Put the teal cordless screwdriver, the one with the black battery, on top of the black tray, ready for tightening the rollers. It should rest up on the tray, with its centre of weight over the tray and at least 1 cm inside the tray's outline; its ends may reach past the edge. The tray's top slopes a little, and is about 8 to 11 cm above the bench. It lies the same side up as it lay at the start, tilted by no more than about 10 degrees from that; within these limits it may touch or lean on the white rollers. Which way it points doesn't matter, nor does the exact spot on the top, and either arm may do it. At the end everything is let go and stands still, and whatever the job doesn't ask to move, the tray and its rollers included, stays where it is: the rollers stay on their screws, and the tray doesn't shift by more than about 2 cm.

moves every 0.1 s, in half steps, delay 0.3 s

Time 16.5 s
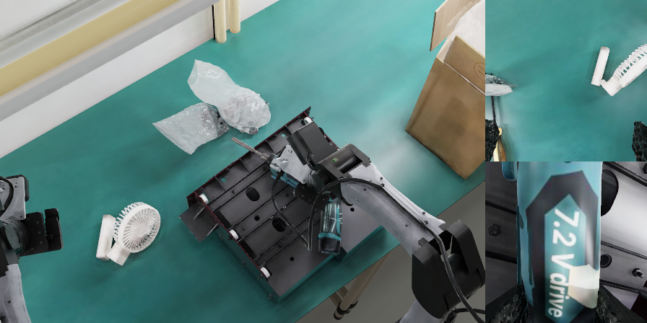C564 R540791383497594533550473582043 L408749341491591540598501519094

hold
hold
R500502500500500500524
R500502500500500500524
R500502500500500500522
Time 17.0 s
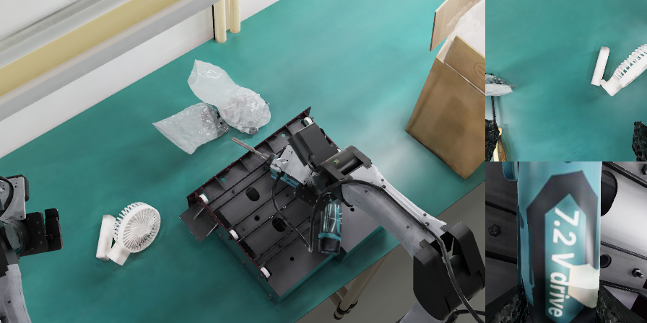C564 R540791383496594534550472582043 L408749341491591540598501519094

R500506496
R500510496
R500510496
R500508496
R500508496
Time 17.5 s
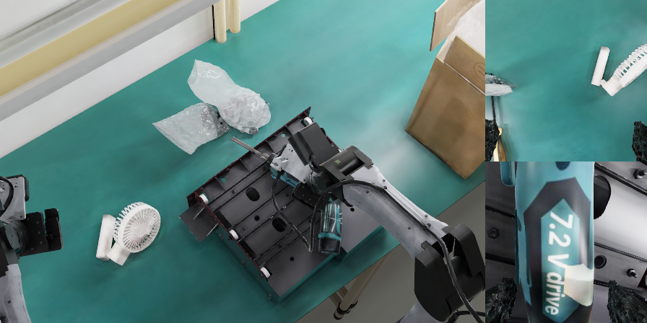C564 R540790384495593536550471582065 L408749341491591540598501519094

R501498492
R503488488
R504468482
R507450477
R509426471
R516412464
R521412462
R525424463495500495500
R524450465493502493500
